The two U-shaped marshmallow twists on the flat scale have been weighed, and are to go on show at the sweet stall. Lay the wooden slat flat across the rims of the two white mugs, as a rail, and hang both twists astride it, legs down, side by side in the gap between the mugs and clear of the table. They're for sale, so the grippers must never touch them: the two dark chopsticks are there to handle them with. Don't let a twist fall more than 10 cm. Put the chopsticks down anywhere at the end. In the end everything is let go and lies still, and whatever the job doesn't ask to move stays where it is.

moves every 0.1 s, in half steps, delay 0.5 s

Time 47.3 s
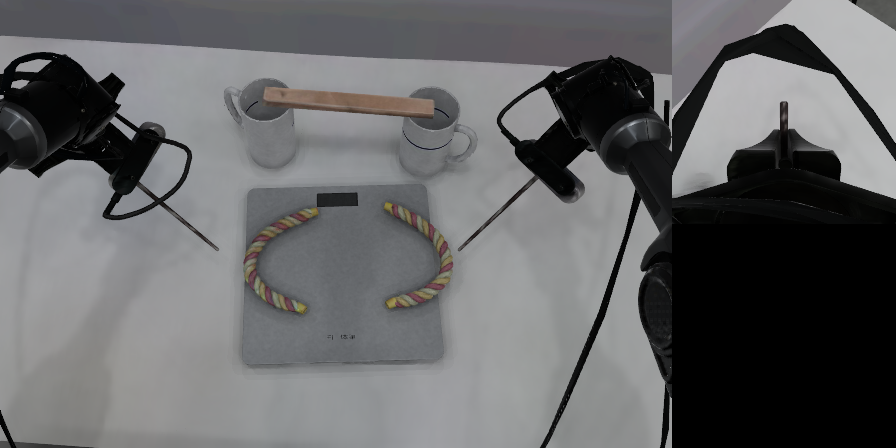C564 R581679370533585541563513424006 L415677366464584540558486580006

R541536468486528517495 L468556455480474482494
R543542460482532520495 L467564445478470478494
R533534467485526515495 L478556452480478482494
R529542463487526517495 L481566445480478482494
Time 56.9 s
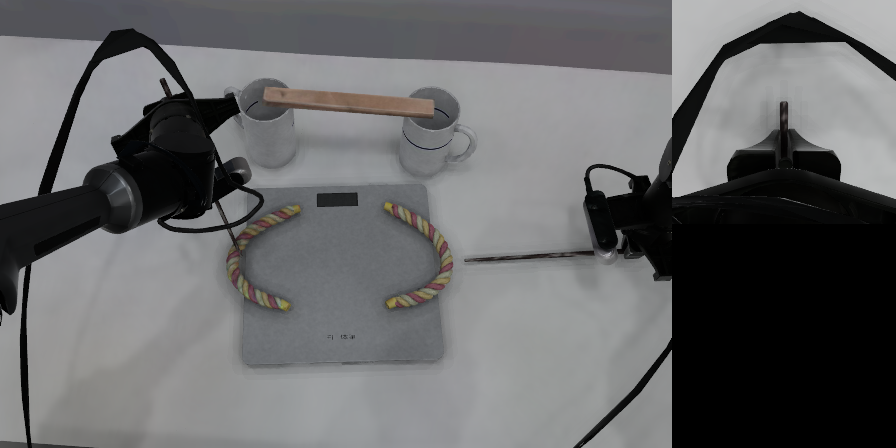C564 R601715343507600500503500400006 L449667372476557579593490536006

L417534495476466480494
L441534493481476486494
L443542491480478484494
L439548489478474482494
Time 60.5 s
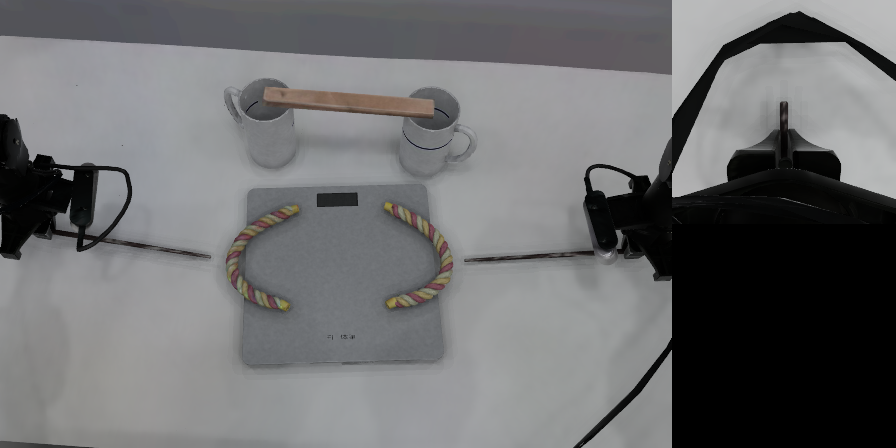C564 R601715343507600500503500400006 L397712349490599501512500599006

L505510491
L505510491
L503508494
L502506496
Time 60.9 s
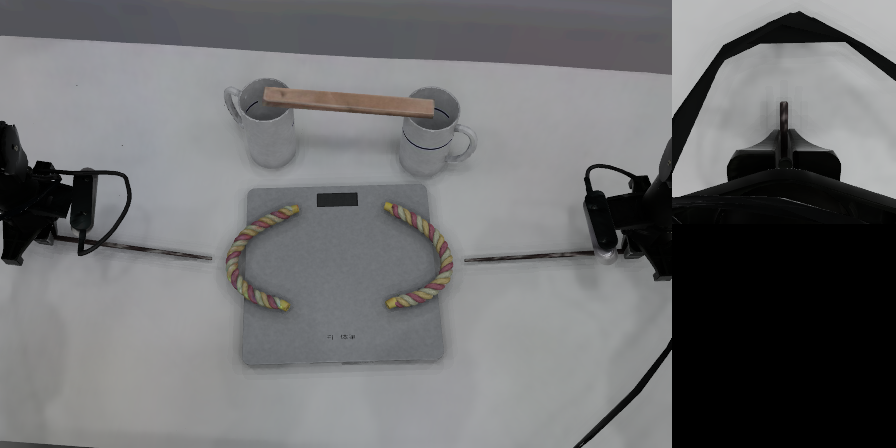C564 R601715343507600500503500400006 L397713348491600501511500599006

hold
hold
hold
hold
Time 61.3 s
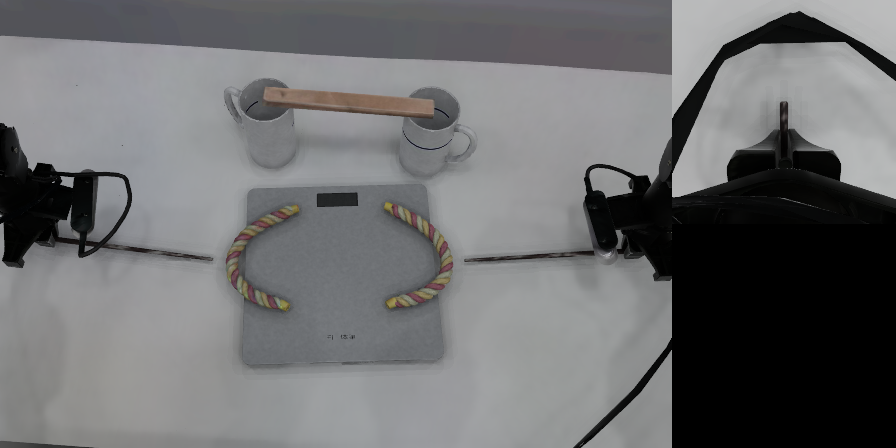C564 R601715343507600500503500400006 L398714347492600500510500599006

R483502493500502500495 L518502494500498500494
R465504485500506500495 L535504491500496500494
R450504478500508502495 L549502488500494500494
R442498481500508502495 L555498489500494502494
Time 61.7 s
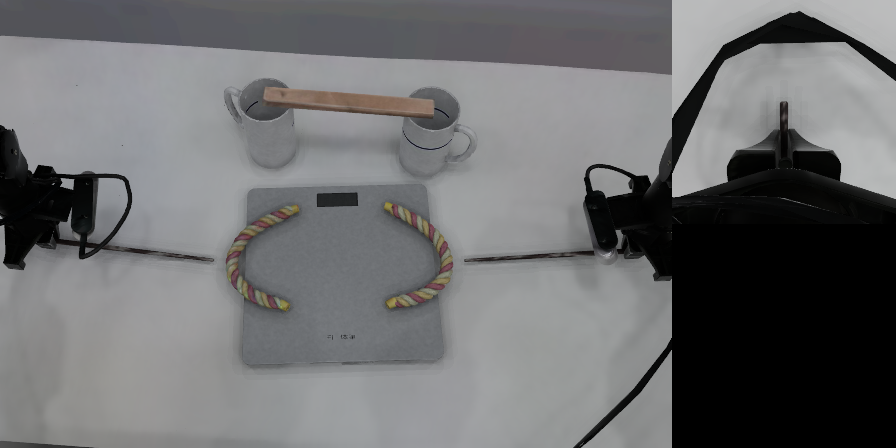C564 R601715343507600500503500400006 L398715347493600500510500599006

R453492492 L544494496
R464490499 L530490503
R476490502 L519490506
R482492504 L511490507
R488480501 L505478506504500500494
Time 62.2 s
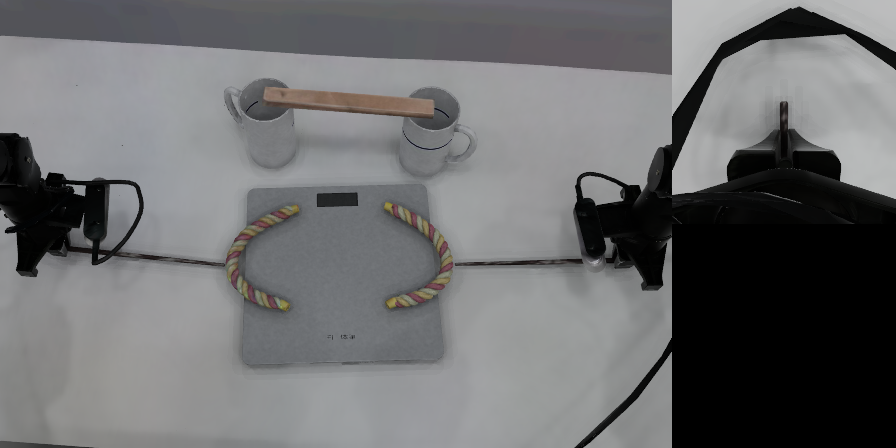C564 R594716339506600498499498400006 L405717344493600498507502600006

R492468501504498502495 L502466504
R486460501507498505495 L506460503508502495494
R478460502509498509495 L514458501509502491494
R464468499517498514495 L528466497515502487494
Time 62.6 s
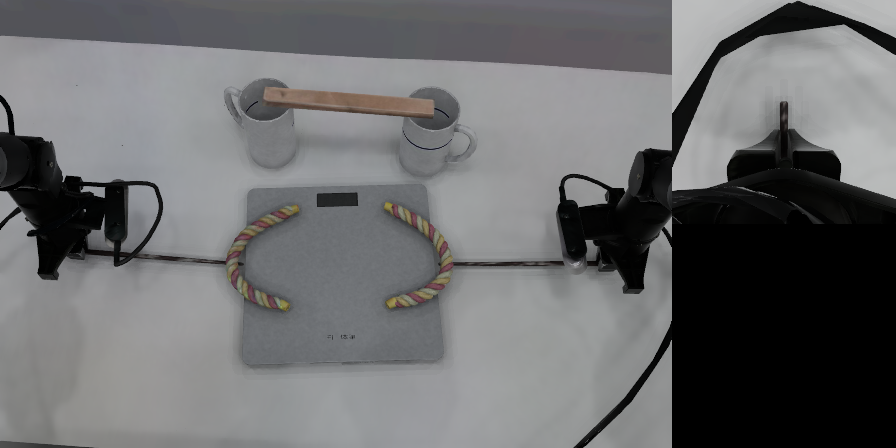C564 R591716339506600498498499400006 L408716344493600498506502600006

R456474500524498516495 L538472501522500482494
R448472503533498511495 L549470504533500485494
R445464509539500507495 L553464507539498490494
R449452509538500503495 L551452509540498494494
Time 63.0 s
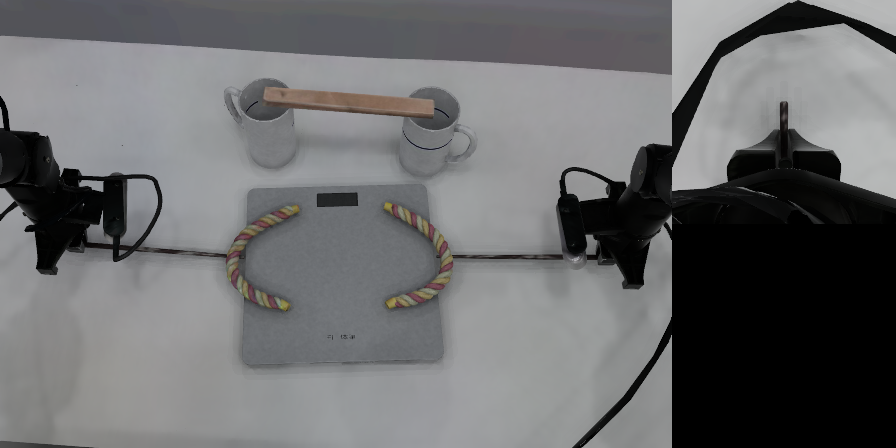C564 R589711340503600503497503400006 L410711344496600502507498600006

R449442511538498501495 L551442511538498497494
R463426509528498499495 L537424511530498497494
R474412506520500498495 L525412510520496498494
R484412505512500499495 L513412509512498499494
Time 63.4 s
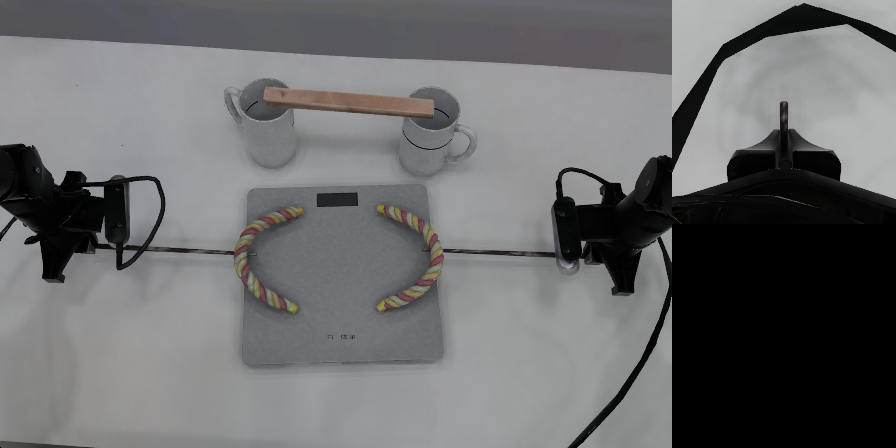C564 R582707339497598518496518402006 L417707343504598517506482598006

R490420499 L506418501
R494448499 L504444504
R494468501 L505466506
R496482502 L503480510
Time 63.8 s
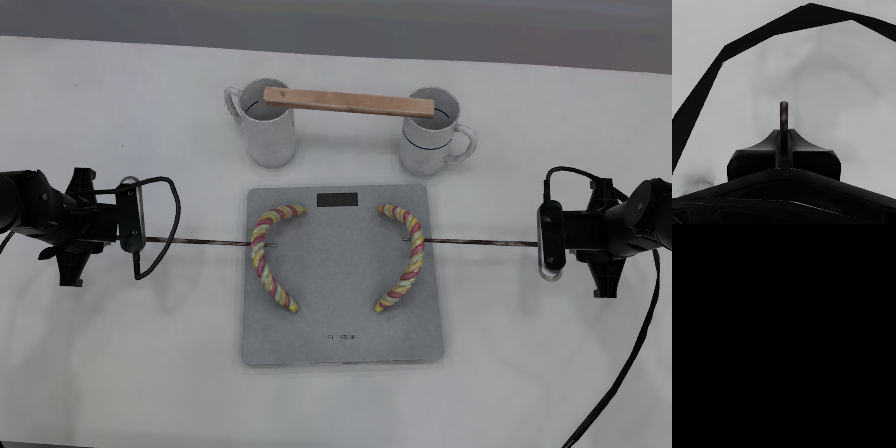C564 R577698340496595532496532405006 L422698344505595532505468595006

R496486504 L503484510
R494486505 L503482510
R494486505 L503482510
R496488504 L503486510
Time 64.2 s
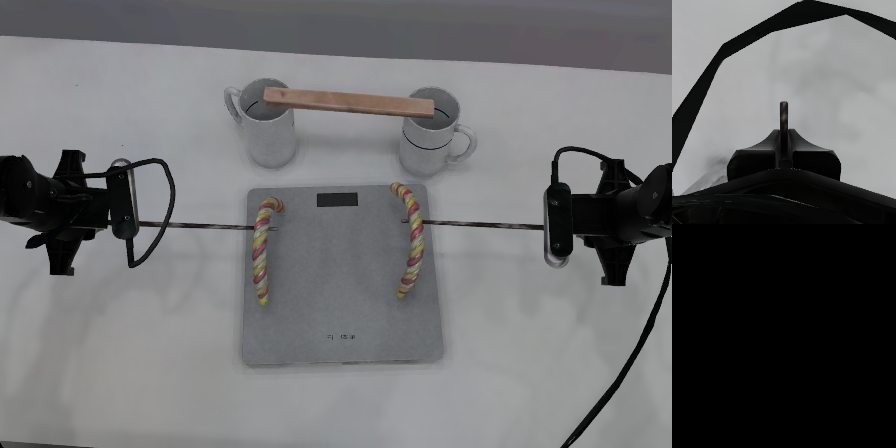C564 R576689340496594533496533406006 L423690343505595532504468595006

R498492502 L501492506
L500496502
hold
hold
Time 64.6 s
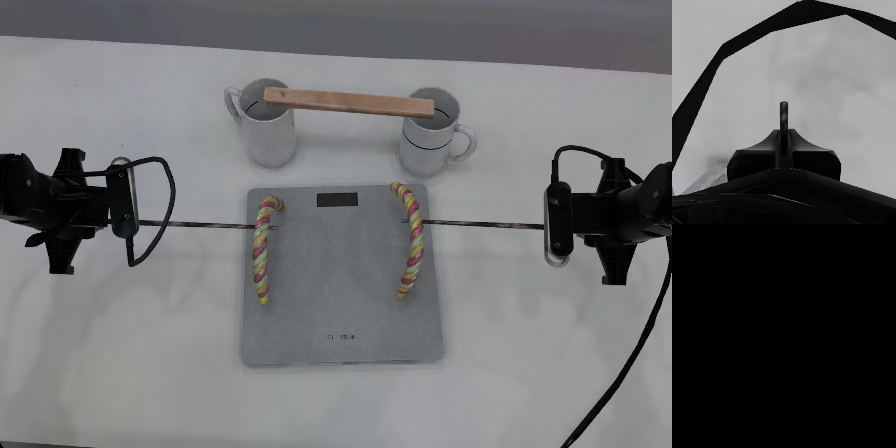C564 R575689340497594534496534406006 L423689343505594532505467594006

hold
hold
R499480506506502499495 L504478518504502500494
R497460510512506499495 L507456535508504499494
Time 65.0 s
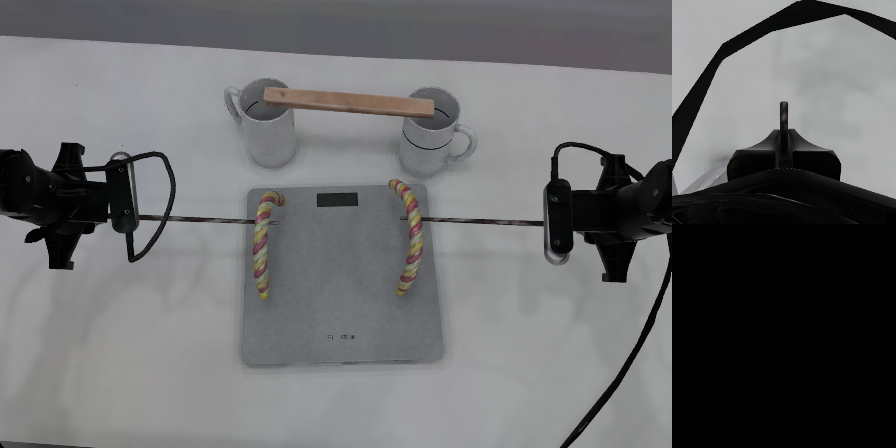C564 R575688340497594534497534406006 L423688344505594533505466594006

R494432519520510498495 L513424559512508499494
R492414525526514498495 L517406573516510499494
R491406531530514497495 L519398581516512499494
R489404533532516499495 L521398582516512497494
R489422535530514497495 L523420576514512495494
R489438537530514497495 L524446570510510495494
R489450539528512497495 L524462568508510497494
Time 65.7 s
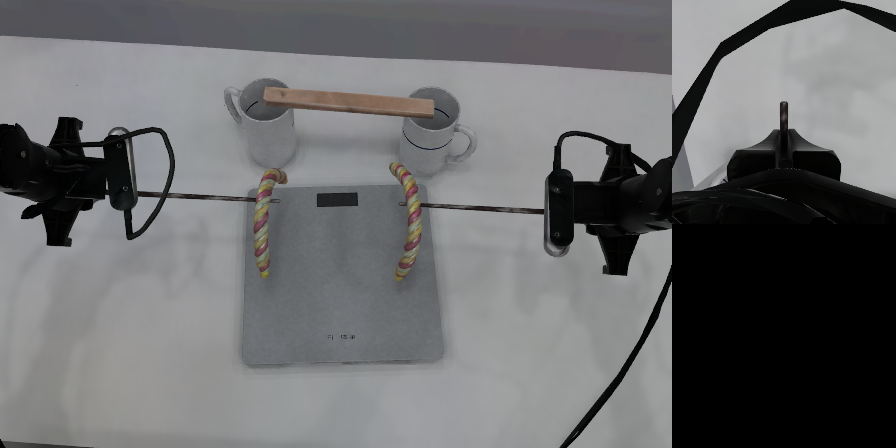C564 R574679342499591542493542410006 L424678353506592539508461592006

R493466529520508498495 L518482545504506498494
R491472535520508498495 L521488550506508497494
R488476543522510496495 L524492562506508497494
R483476552528512495495 L529492578508510497494
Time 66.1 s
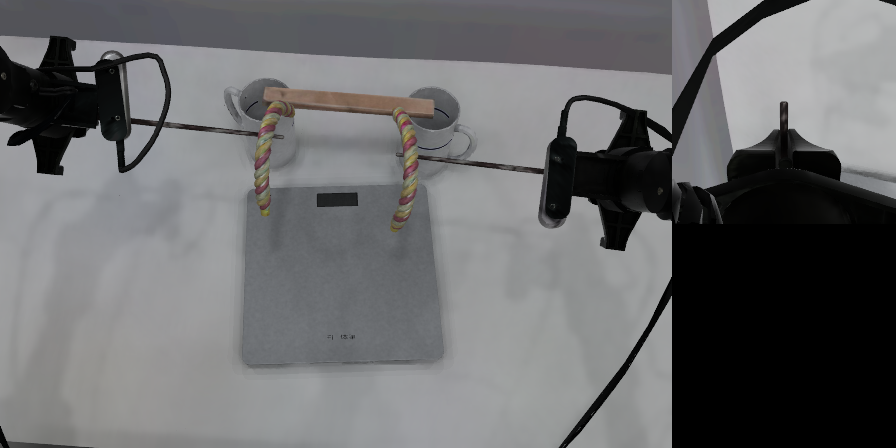C564 R572665347506582557487557419006 L427660369509587549513450586006

R486484541520510498495 L523496556506508497494
R484498544518508496495 L523504558506508497494
R482508548520508494495 L524512566508508497494
R481512558524510494495 L527514580510510499494
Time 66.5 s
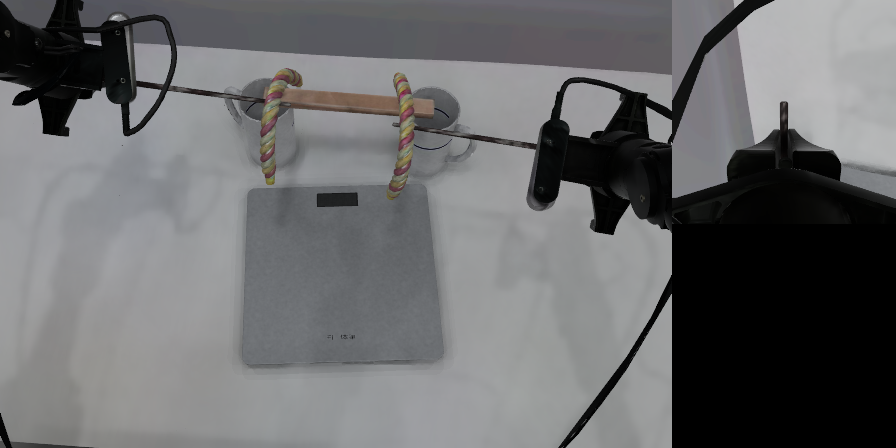C564 R571661351510577563485564425006 L429657377511585552515447583006

R482510544518506496495 L521514556508508499494
R485524539513504493495 L519530551510506503494
R488540541509502489495 L517546551513504507494
R494556541507502485495 L515560553515504511494
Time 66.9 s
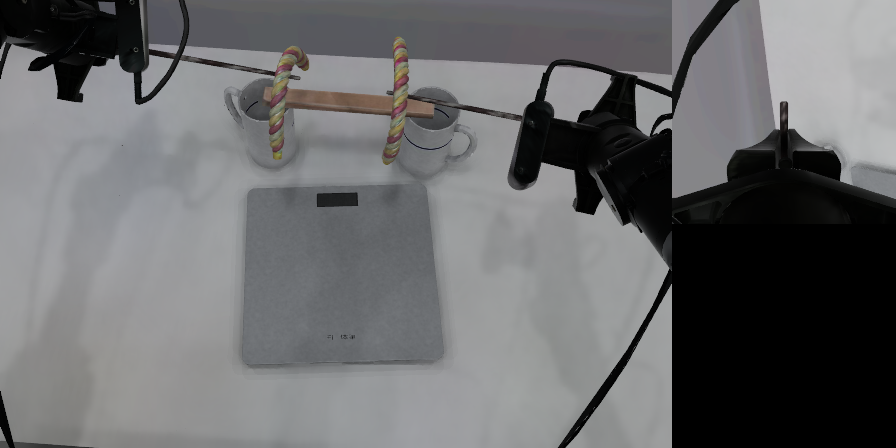C564 R569659357517569570483572433006 L432656388513582555519443580006

R497564536504500482495 L510570545515502513494
R498550524500500480495 L507552532513500515494
R499532516498502480495 L506538518512500517494
R497508510494502476495 L507514507510500523494
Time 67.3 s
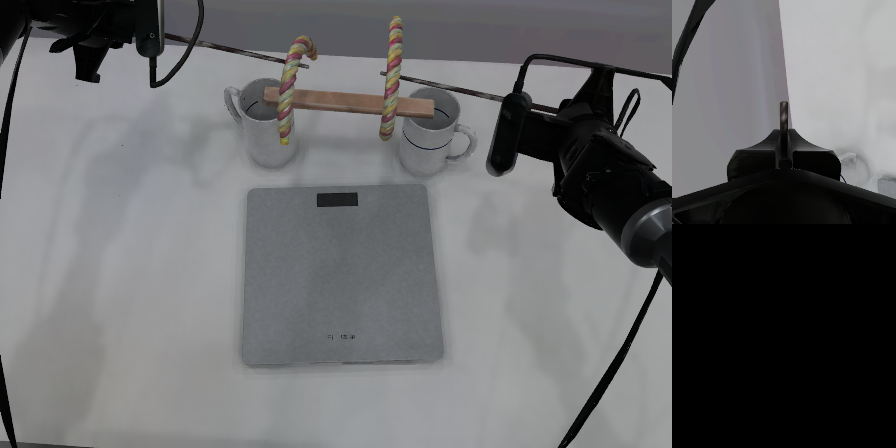C564 R567662364523561576485579441006 L436661397514580558522441577006

R495492507494502472495 L508496503510498527494
R490470505489502467495 L514472499511498531494
R488458503489502465495 L518454494511498533494
R484448503489502463495 L519438492511498535494
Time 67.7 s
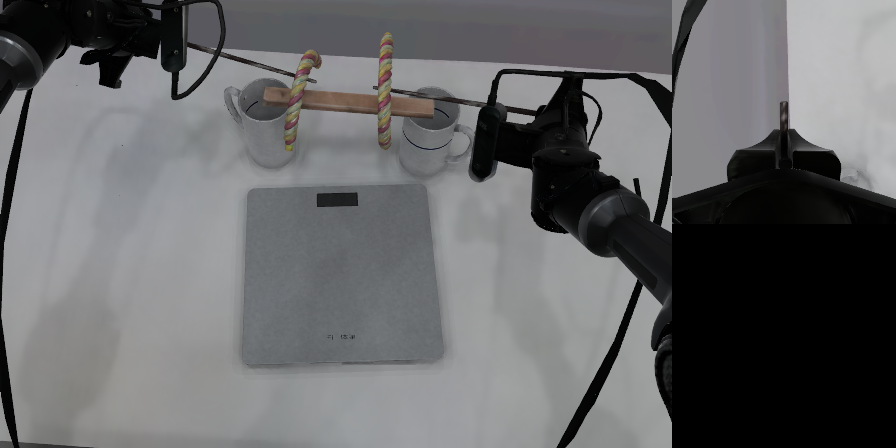C564 R565670369528558576494581441006 L437669402508577563529438573006

R482446504489500463495 L521426492513498535494
R478448504488500461495 L523428492511498535494
R474450506488500461495 L525430492511498535494
R470452507488500461495 L529432489511498535494
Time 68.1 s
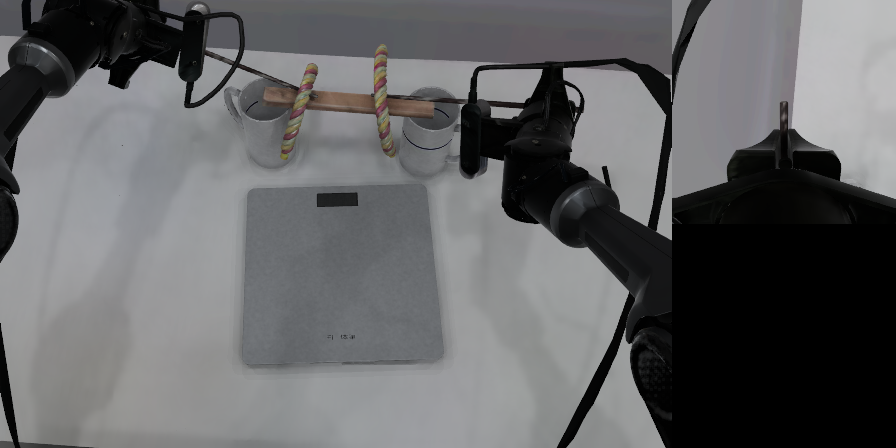C564 R563664371537554575508579439006 L439667402495574567540440570006

R468454507491500463495 L531438489509498535494
R466460507489500463495 L533448489509498535494
R466464507489500465495 L533458489507498534494
R480482504490500475495 L519478492504498524494
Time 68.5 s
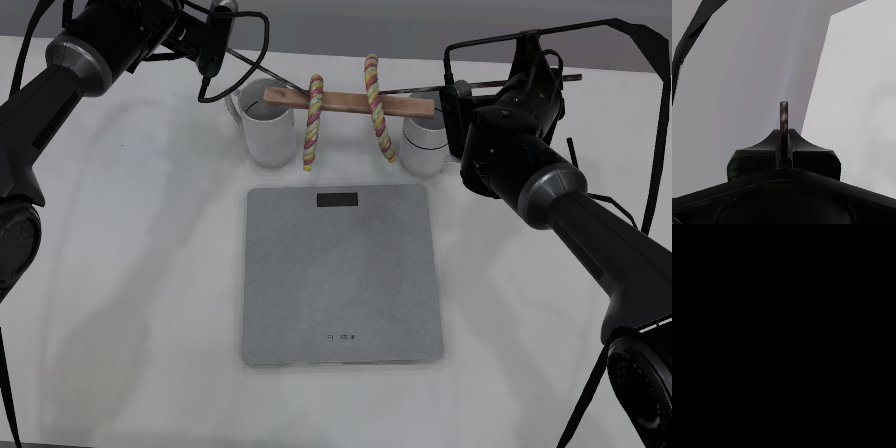C564 R558653372547548574525574437006 L444655401481567572551445566006

R494500501493500485495 L506496497499498514494
R502512500495502492495 L496506502499500508494
R506514501495502494495 L494510503
R504514502496502496495 L494510503
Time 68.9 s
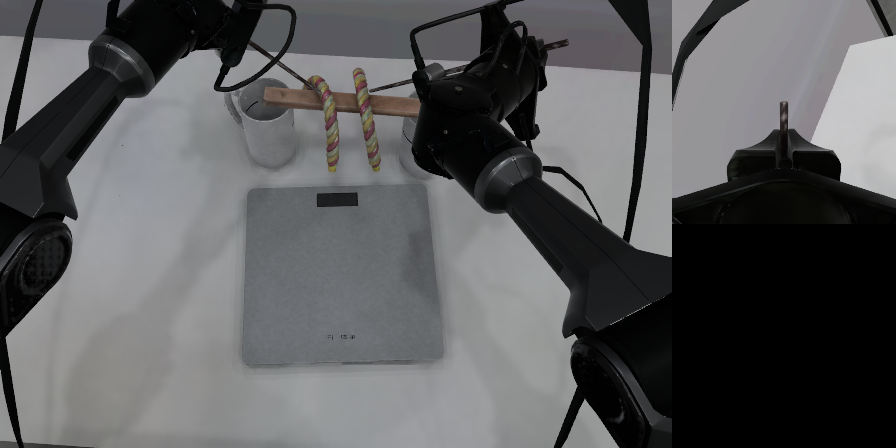C564 R552643374555539574539566436006 L451644399469557576561451562006

R504512502 L494510503
R504508502 L496510502
R502506500 L496510502
L498510502
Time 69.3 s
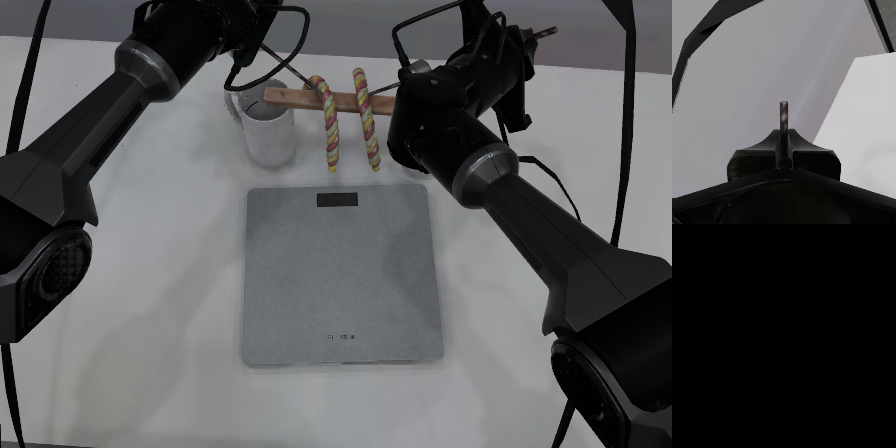C564 R550642374557538573542563435006 L452642398466555576563453562006

L498506502
hold
hold
hold
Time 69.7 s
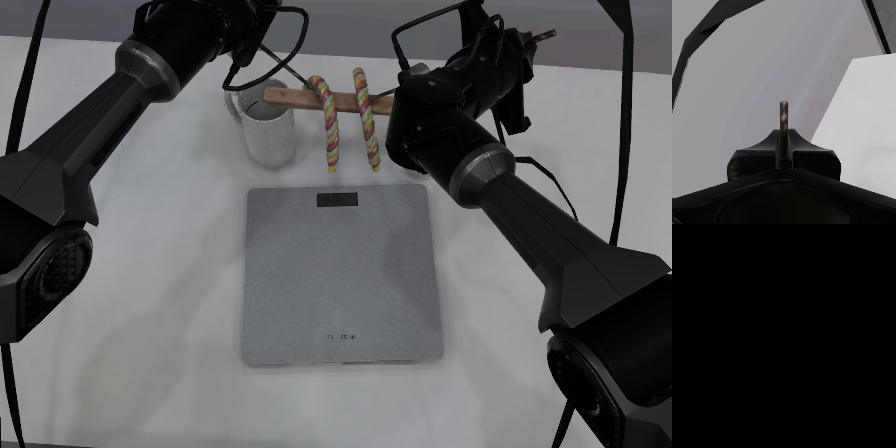C564 R550643374557538572543561434006 L452642398465555576564454562006

hold
R516496495 L482494504
R531490489 L465492507500500498494
R553498483497500510495 L441500493493492489494
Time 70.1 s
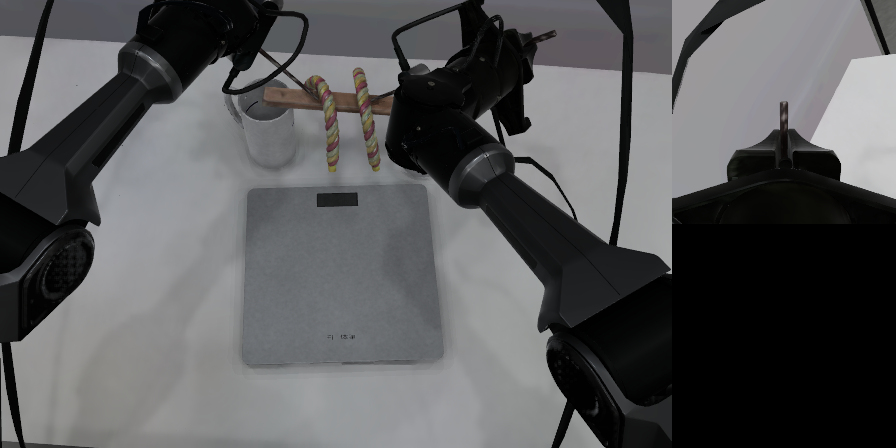C564 R550643374557538572543561434006 L452643398465555576564455562006

R564504480494498521495 L426504479488486479494
R557508483494496525495 L437510472488486477494
R547518484490494525495 L448520457488484477494
R539526484488492523495 L457528446488484477494
R537532485486492523495 L460534437488482475494
R523524490490492519495 L474524452494484478494
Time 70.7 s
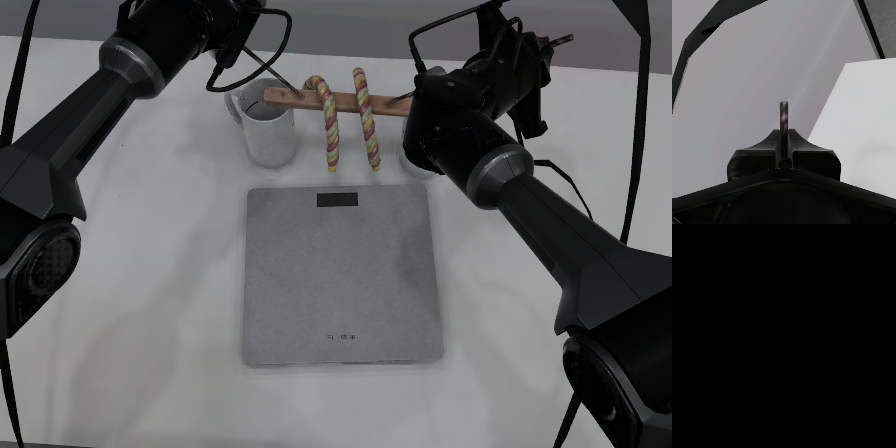C564 R558643372557542571540561432006 L444644398464559573561455566006

R523526488490494519495 L473524450494482478494
R525530488488492521495 L469526445492480477494
R531534485486492523495 L464532435490480475494
R521526488489494517495 L475524450492484481494
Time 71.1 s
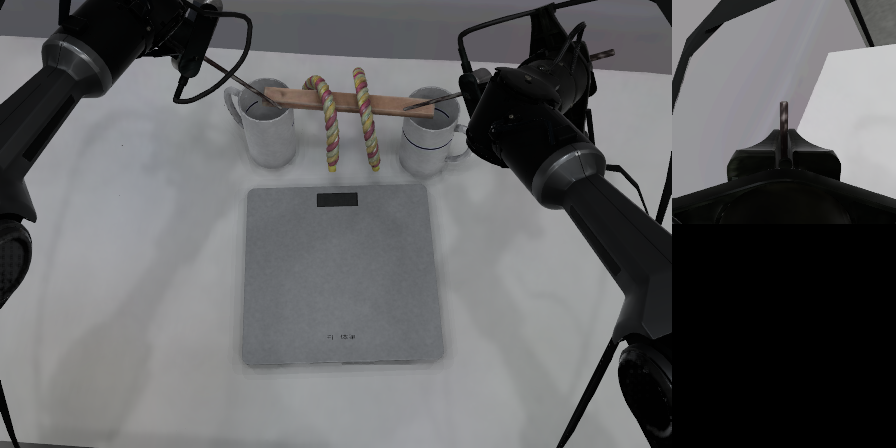C564 R567647369551553567532561428006 L434649390464568564551456574006

R519528488491494517495 L475526450492482481494
R519532486492494521495 L473532446492482479494
R525538486488492523495 L470538436490480475494
R517528488492494519495 L478530452492484481494
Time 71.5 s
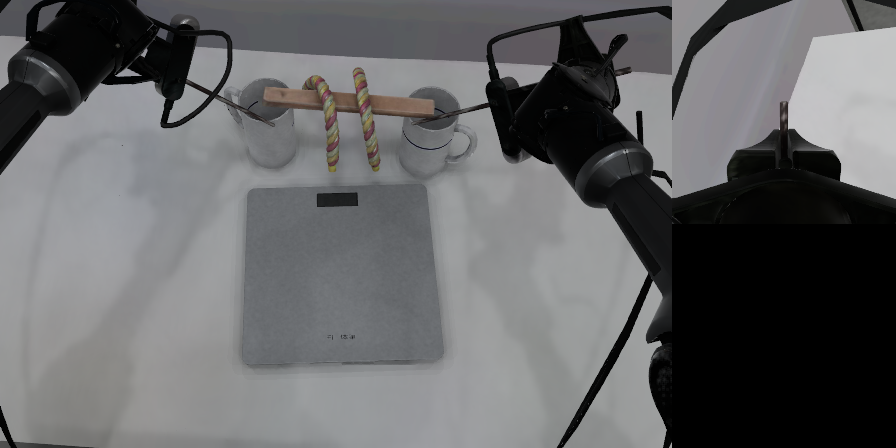C564 R573652367544563564527558423006 L428654381465574557540456581006

R515534489491494517495 L480534456492484481494
R515544489490496519495 L478542454490482479494
R521556488486496521495 L475554446488482475494
R515546491489496517495 L482542459492484481494
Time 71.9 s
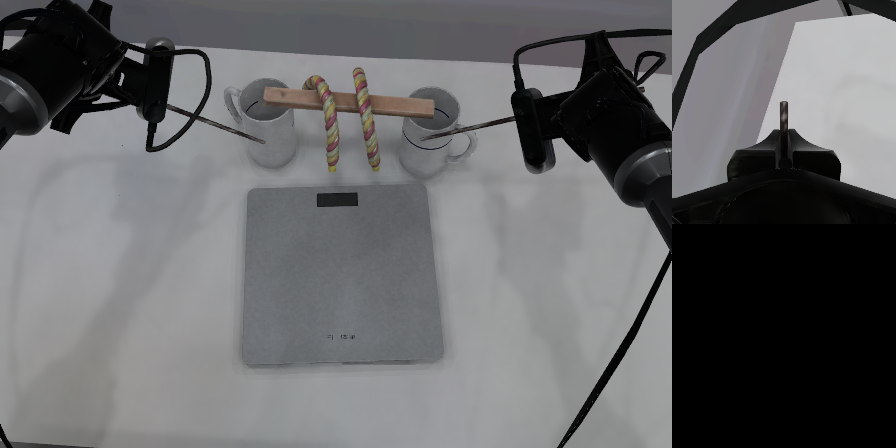C564 R578658365537572559523554419006 L422659372466580550529458586006

R513560491487498517495 L485546465492488481494
R513570493486498519495 L485554471492490481494
R517584492482498522495 L483566469490490479494
R513566493487498515495 L488552475493492485494
